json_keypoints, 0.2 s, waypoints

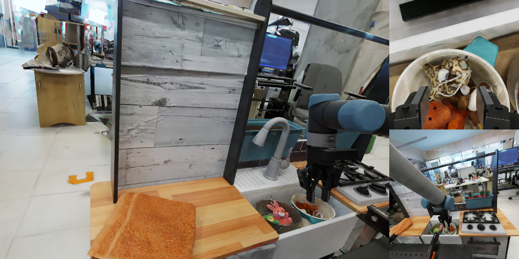R 606 -106 129, -29 -5 -96, 20 97 -11, 40. Camera 266 489 490, 85 -39 -35, -36 -92 15
{"arm": {"points": [640.3, -100.7, 243.5, 599.9, -135.6, 131.9, 611.8, -77.2, 125.4]}}

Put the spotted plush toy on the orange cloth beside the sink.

{"arm": {"points": [641.2, -101.8, 231.4, 589.7, -132.1, 123.1, 611.2, -77.2, 113.9]}}
